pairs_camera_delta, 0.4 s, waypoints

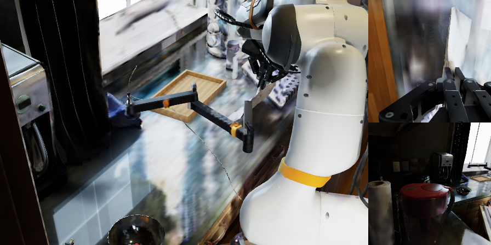R 242 -118 1474, -12 72 68, -81 -47 35, 8. Camera 862, 0 -83 -56

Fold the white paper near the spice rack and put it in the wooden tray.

position x=-5 y=+5 z=-2 rotation rx=-1.0 ry=-0.9 rz=+1.3 grip=-8
